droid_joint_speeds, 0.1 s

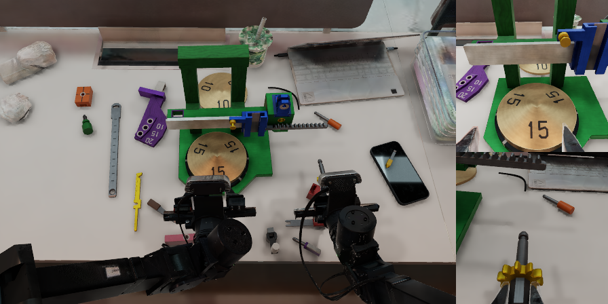R joints 22 89 24 43 13 2, 374 -190 95, 91 15 -39, 18 -98 4, 14. L joints -59 96 48 16 -64 -30, 321 58 166, 95 14 -27, 15 -99 2, 55. Camera 17 -5 862, 48 4 -88, 11 -99 1

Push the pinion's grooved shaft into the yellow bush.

[0.52, 0.32, 0.55, -0.02, 0.49, 0.30, 1.00, 0.00, 0.00, 0.00, 0.00, 0.00, 0.00, 0.39]
